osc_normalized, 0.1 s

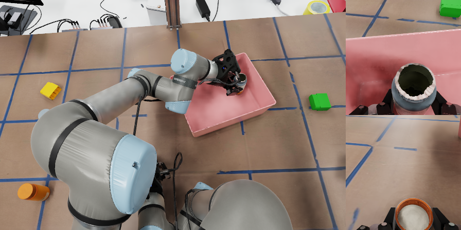R 358 110 19, 80 15 -58, 18 -98 -1, 50. L 646 -244 50, 13 -70 -70, -98 -18 0, 51. Camera 175 -23 820, 41 5 -91, -2 -100 -6

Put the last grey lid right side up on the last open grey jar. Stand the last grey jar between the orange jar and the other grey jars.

[0.001, 0.000, 0.007, 0.001, -0.004, -0.001, 0.79, 0.000, 0.000, 0.000, 0.000, 0.000, 0.000, 0.75]
